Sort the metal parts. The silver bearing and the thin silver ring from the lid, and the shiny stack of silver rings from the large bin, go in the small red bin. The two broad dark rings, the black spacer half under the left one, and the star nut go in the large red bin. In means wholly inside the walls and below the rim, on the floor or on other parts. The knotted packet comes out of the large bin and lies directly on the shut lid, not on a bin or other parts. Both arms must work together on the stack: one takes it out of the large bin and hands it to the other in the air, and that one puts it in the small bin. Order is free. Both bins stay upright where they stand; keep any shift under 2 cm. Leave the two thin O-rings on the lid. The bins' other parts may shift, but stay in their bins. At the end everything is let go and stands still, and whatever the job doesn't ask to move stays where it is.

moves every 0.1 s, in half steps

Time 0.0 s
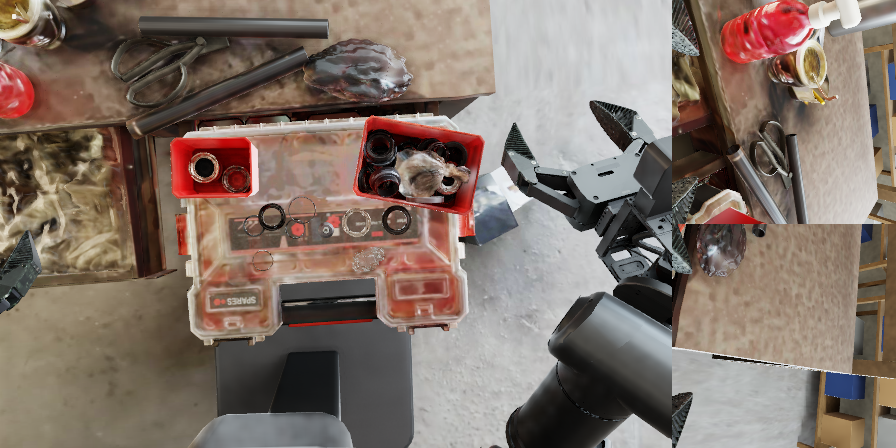C593 R567653282478559578596501526095e560642165 L400655250519558579597499477095e410615122

R485506487490480487460 L516508506489524510460
R470514474480458476460 L534516511480546518460
R468516469477446466460 L538516515478556524460
R468520466475446465460 L542518513475558523460e334456599
R468522464473446466473 L543518511474560524460e343444621
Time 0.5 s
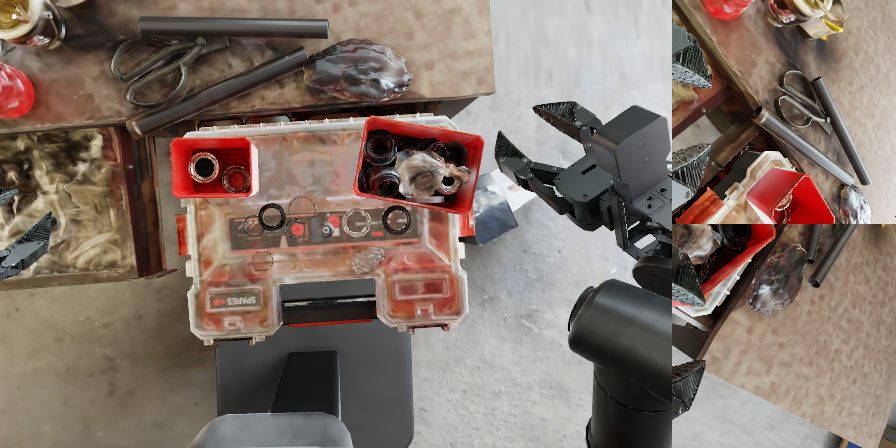C593 R559656276467577555578490561043e584631169 L409660252537575554579505439043e380608138

R468520464475444465483 L541518507474562525465
R468518466475444465493 L542516504475560523478
R469516468475444465500 L542516500475558523491
R471514472477444465500 L550520494483546521500
R474512473477444465500 L559522490491534518500
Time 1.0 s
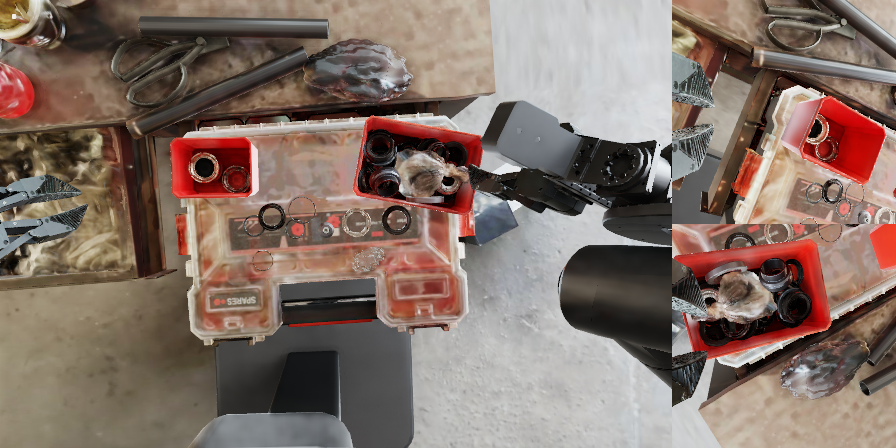C593 R550662265473595518536493593032e607610189 L421665251539590519542501409016e357589176

R475510474477446466500 L581524466492528517500
R478506482480450467500e500448611 L591524454496528520500
R488496499493470481500 L585524437499530525500e561296721
R495492509501490493500 L587530423496532529500e606360724
R503496505 L603534409491536524500e637436709
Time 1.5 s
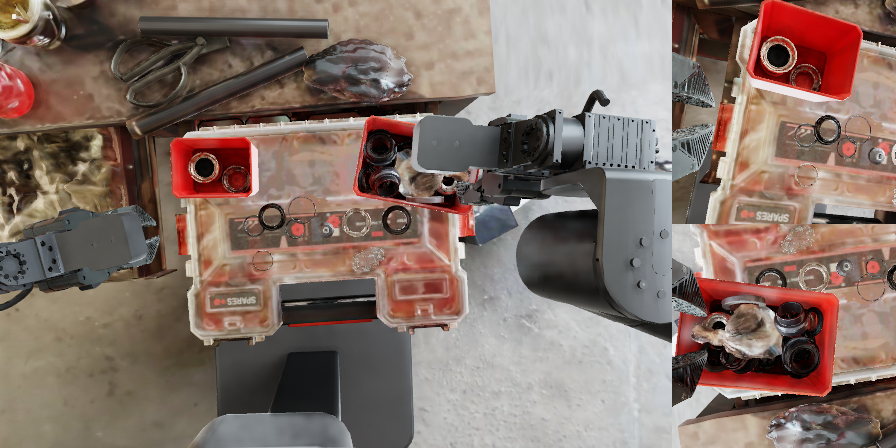C593 R546663262487599502508500600032e608600206 L443670239525596509519504402016e369555220

R501498502 L602532416492536520500
L605538441492534517500
L608544462495532518500
L592542479498526514500
Re504488503 L574534489498520510500
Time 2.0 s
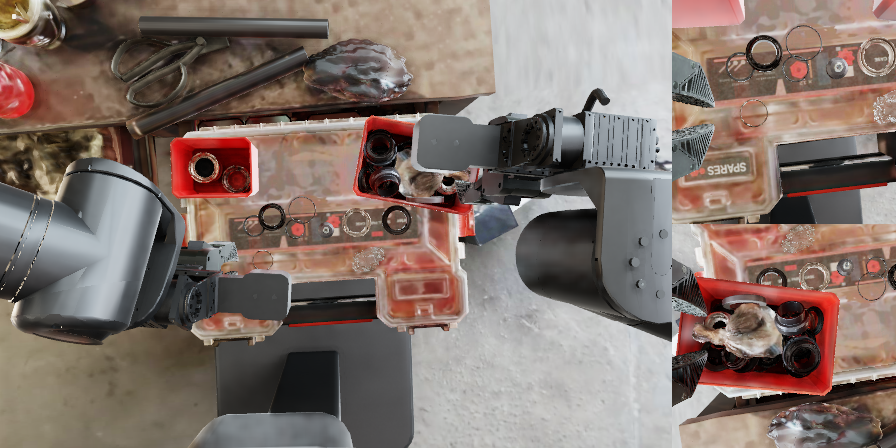C593 R546663262487599501509500600032e608600207 L467679228511599500493501400016e409556253

Re504488503 L539518497498510505500
L515506499e509518505
Le489514501
hold
hold
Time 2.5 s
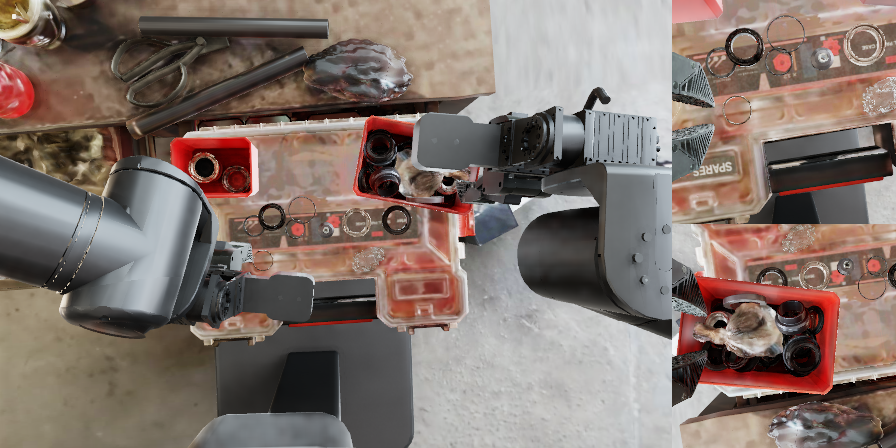C593 R546663262487599502509500600032e609599207 L470681228509600499490500400016e415559255

hold
hold
hold
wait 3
R501524502499502498500 L512516512503500507500
R502546504499506494500 L525532524506500517500
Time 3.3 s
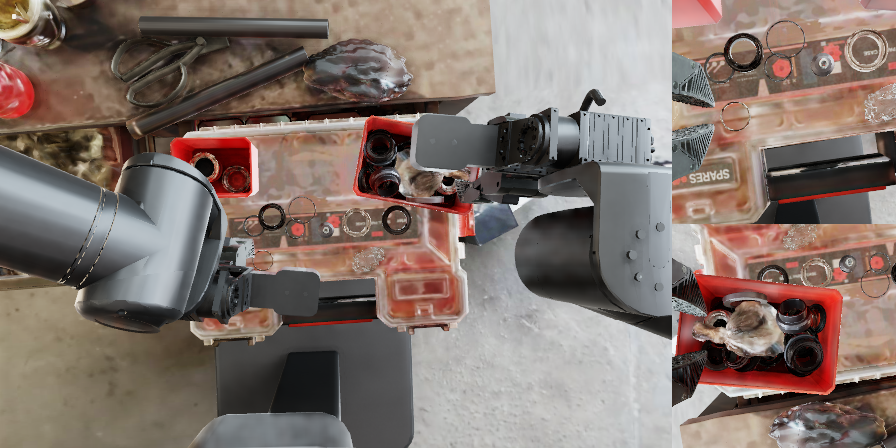C593 R546666262489599502510499600032e608600207 L471683230506600501491501400016e418561256

R499564503497506495500 L526546521504500514500
R492570502 L519552517504500509500e529576510
R493562499 L504544505e496582506
R495552494 L508532489
R496528497500500500468 L503516492497500499484
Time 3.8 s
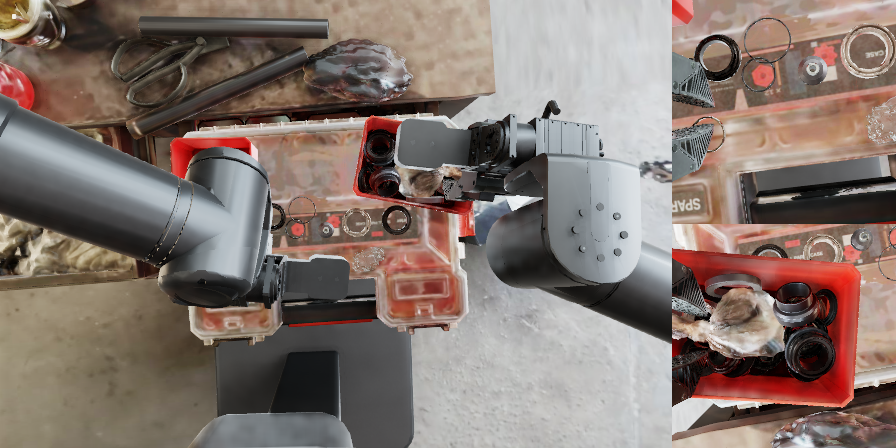C593 R545680263490600502512499599027e605606208 L475692233500600504491504401013e426573258

R498510496500500500468 L501506497497500499484e493514499
R499502498500500500477 L497502495498500501490e494512501
R499502498500500500479 L498502490
R499502498500500500479 L498502490
R499502498500500500479 L498502490
